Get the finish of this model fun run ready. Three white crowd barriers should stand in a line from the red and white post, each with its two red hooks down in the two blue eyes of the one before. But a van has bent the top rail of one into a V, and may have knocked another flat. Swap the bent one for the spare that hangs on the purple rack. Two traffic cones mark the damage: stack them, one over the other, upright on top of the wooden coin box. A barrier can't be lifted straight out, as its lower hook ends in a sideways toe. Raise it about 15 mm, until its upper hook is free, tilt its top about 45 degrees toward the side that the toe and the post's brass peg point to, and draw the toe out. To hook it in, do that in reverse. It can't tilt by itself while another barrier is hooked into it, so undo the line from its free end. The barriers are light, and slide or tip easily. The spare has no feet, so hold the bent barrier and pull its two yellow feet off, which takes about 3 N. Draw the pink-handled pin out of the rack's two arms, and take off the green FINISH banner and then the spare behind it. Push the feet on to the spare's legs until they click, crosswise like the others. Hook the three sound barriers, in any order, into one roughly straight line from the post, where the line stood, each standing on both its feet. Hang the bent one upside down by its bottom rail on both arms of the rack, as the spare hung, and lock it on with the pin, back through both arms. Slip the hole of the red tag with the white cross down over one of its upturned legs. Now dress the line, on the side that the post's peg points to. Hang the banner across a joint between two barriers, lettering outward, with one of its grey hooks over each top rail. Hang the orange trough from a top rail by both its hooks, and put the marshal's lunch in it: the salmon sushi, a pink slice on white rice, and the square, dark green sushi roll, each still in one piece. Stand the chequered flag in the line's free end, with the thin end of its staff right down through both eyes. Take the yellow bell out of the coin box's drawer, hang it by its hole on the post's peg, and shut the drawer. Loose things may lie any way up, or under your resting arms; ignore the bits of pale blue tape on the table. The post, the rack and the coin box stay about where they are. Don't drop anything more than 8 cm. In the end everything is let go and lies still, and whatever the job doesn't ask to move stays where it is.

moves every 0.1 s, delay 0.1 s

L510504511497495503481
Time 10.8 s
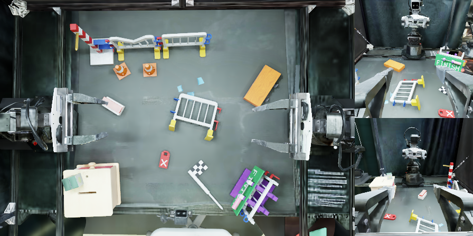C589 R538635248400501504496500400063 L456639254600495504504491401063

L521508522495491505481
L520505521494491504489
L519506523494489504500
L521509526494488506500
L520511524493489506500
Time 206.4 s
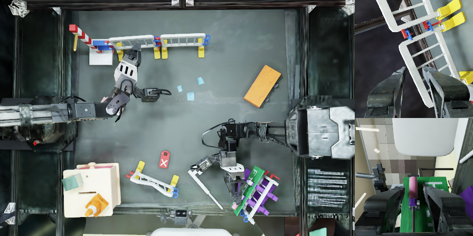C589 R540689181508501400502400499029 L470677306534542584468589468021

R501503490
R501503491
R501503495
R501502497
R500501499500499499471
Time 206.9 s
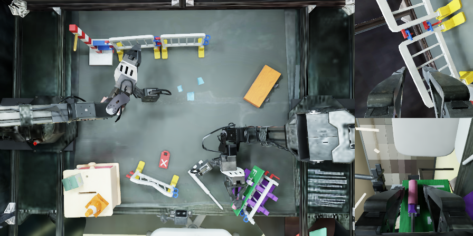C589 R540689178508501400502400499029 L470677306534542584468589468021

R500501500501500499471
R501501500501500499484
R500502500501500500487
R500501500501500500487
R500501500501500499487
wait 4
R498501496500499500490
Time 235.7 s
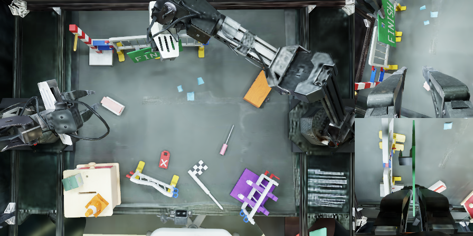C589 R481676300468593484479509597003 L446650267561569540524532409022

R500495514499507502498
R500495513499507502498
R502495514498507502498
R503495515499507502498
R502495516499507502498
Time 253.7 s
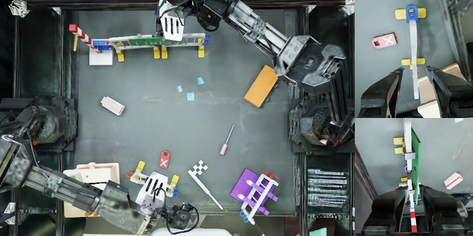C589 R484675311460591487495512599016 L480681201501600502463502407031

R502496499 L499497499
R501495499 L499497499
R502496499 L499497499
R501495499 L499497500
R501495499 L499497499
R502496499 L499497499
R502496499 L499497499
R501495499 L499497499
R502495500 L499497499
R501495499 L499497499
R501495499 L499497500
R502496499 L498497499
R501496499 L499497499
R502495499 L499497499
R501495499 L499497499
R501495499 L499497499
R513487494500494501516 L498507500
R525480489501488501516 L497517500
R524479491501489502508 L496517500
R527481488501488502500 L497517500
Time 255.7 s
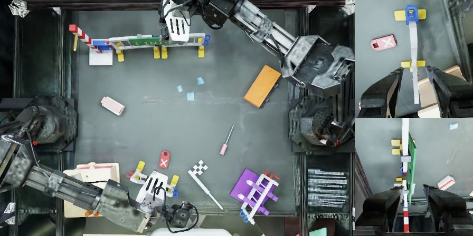C589 R488672309461591484486511598031 L480684201502600501463502407031

R531483484501486503500 L497518500
R528485484501488503500 L497518501
R529486483501488504500 L497517500
R533489480501486503500 L497516501
R531491481501487503500 L497514500
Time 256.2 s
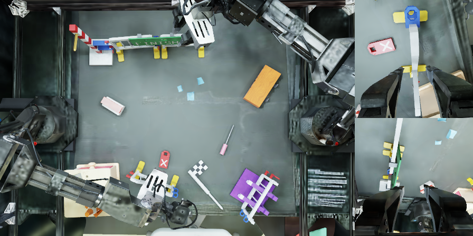C589 R500666302461589477465508593031 L480689201503600500463501407031

R531493479501486504500 L497510501
R532497476501484505500 L497507501
R526498480501488504500 L497506501
R523501481501487505500 L498504501501500501468
R522503478501483506500 L499503500500500501468
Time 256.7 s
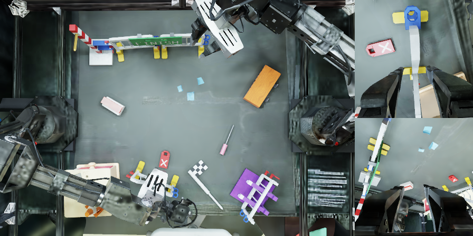C589 R513663293461587471443502582031 L480691201503600500463501407025

R518504479502483507500 L501488501500500500482
R513506483502484506500 L504474503500500499493
R508505487501488505500 L506468503499500498493
R503509488500488504500 L513476514499503498493
R500511489500487505500 L519485527499506498493
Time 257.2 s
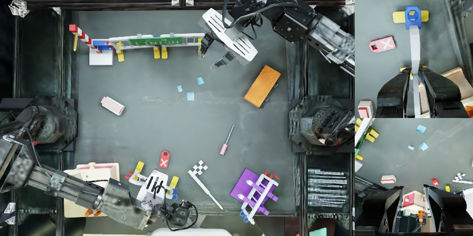C589 R518664286460585464425492565031 L480685202502600501462501408008

R498513489500487505500 L523490536500506499493
R497513490500487504500 L522494538500506499493
R496514491500487504500 L521497538500507499493
R495514490500487505500 L520500539500507500493
R496511492500491503500 L514499527500504500493
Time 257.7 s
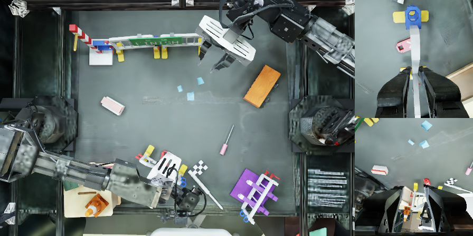C589 R517666284460582459414482549031 L488682216503600500450502413008

R496511492500491503500 L513500528500504500493
R496513490500489504500 L513499531500506499493
R495513489500488506500 L515499538500507499493
R497511492500492503500 L512499530500504499493
R497511492500492503500 L511499530500504499493
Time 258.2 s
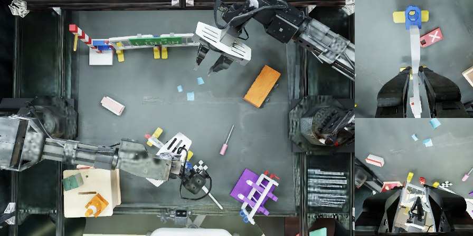C589 R515668282459580455410473534031 L494682229503600500441502419008

R495512491500489505500 L510499532500506500493
R495513489501487506500 L512500539500507500493
R497511491500492504500 L509499530500504500493
R496512490500489505500 L507499530500504500493
R494514490502485508500 L507499533500506499493
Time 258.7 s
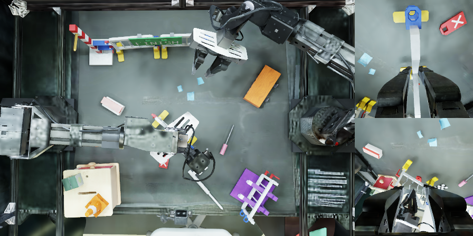C589 R513670281459578452409464520031 L497682242502600500433502425008

R495512491501489506500 L506499526500504499493
R495511489501489507500 L504499516
R495513489502486509500 L503499504
R493515487502483511500 L501500499
R493515487503483512500 L499501498499500501493
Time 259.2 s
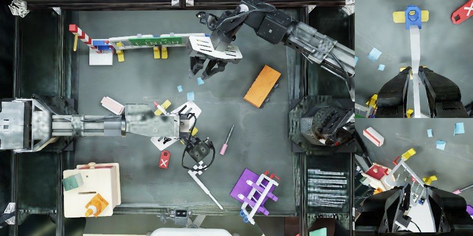C589 R510673278458575448413450498031 L498682249503600501430502428008

R493515487503483512500 L499502498
R493515488503483512500 L499501498
R493515487503483513500
R493515488504484513500
R493515488504485514500
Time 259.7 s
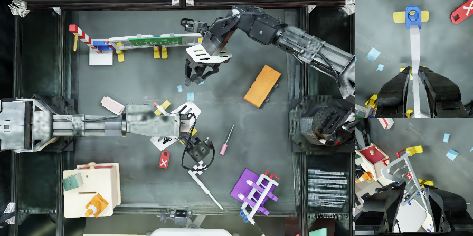C589 R506676275457570443430434472031 L498683249502600500430501428008

R493515488504485514500
R493515488504485514500
R494515488504485514500
R493515488504486515500
R493515488505486515500
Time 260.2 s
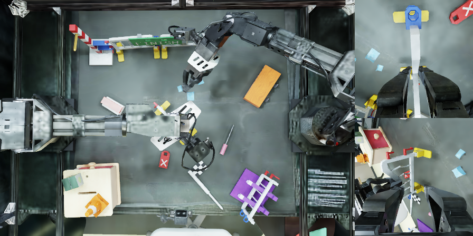C589 R502680272455565439457424450031 L498683249501600500430501428008

R494515488505487514500
R494515488505487515500
R494514489506487515500
R494515489506487515500
R494515489506488515500
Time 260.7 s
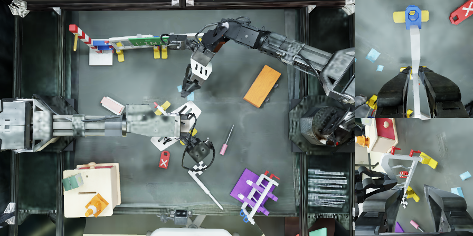C589 R497683270452561437489425435031 L498683249502600500430501428008

R494515489506488516500
R494515490506489516500
R494515490506489515500
R494516490507489515500
R495516490507489516500
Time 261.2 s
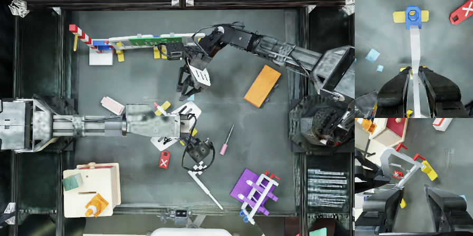C589 R493687268448557436522437426031 L498683249502600500430501428008

R495517490507490516500
R495516490508491515500
R495516490508491515500
R495517489508491515500
R495517490508491515500
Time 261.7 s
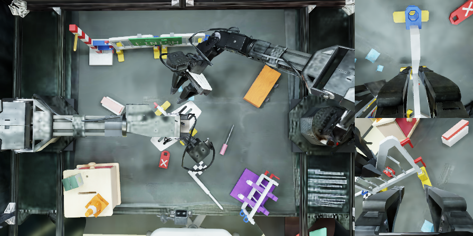C589 R490691266443552437549460423031 L498683249501600500430501428008

R496517491509492515500
R496517491509492515500
R497517491509492514500
R499513492505495508500
R500513492503496506500
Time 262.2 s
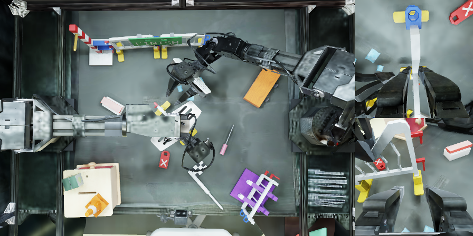C589 R487695264438549438566489426031 L498683249501600500430501428008

R499512492504496507500
R499512492504496507500
R501510492502498503500
R502507493
R502504495
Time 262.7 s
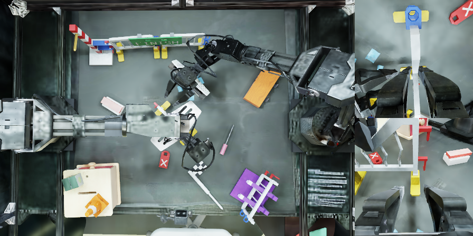C589 R486697264436547439570502429031 L498683249501600500430501428008

R500501496498500500500
R500499498
R500500498
R500500497
R500500497
R500501497
R500500498
R500500498
hold
R500501498
R500501498
R500501498
R500501498
R500501498
R500501498
R499501498
hold
R500501497
R500501498
R499501498
R500501498
R500501498
R500501498
R500501498
R500501497
R500501498
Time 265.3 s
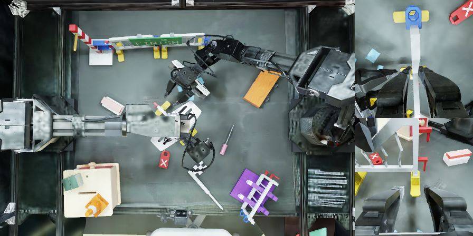C589 R486697263436546439570502428031 L498683249502600500430501428008

R500501498
hold
R492506492501500501500
R484511486501500502500
R481511482
R482510482
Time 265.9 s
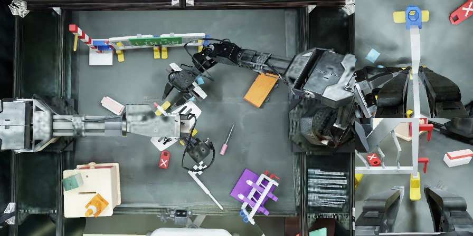C589 R483699261435546439570502428031 L498683249502600500430501428008

R485508488
R488507492
R492503495
R496500499
R499500501501500501469
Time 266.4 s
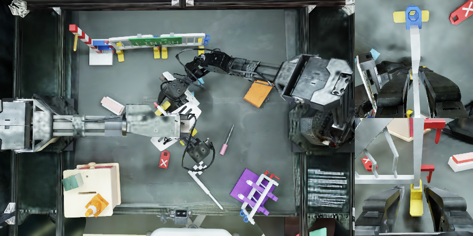C589 R478702256435545439570502428031 L498683249502600500430501428008

R500499502501501501469
R500505502501500501482
R500512499500500501485
R500516499500500500485
R500516499500500500485
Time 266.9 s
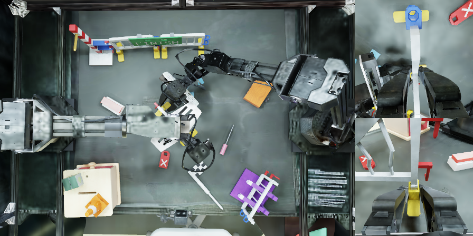C589 R478704256435545439569503428015 L498683248502600500430501429008

R500515500500500499490
R499515500
R499508500501499499517
R499504500501499500517
R499501499501499500514
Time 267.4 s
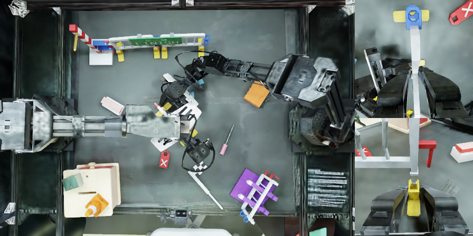C589 R478710256435546439569502428023 L498683248502600500430501429008

hold
hold
hold
hold
R510493508
R520487519500501500500
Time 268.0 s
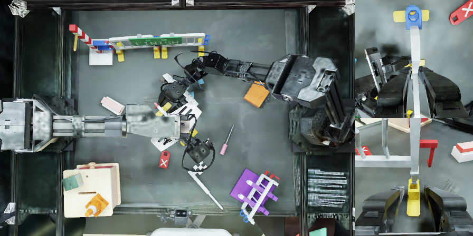C589 R478710256436546438570502429031 L498683249502600500430501429008

R518488517
R523485517
R528484511
R531484496
R530487483
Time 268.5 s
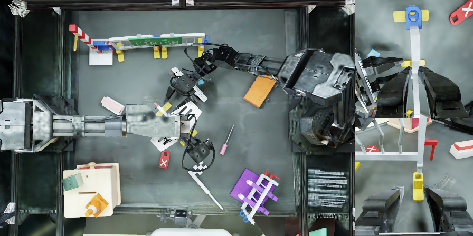C589 R486705260436546439570502428031 L498683249502600500430501429008

R523491480
R524492475
R527491472
R522493478
R522494479500499500500
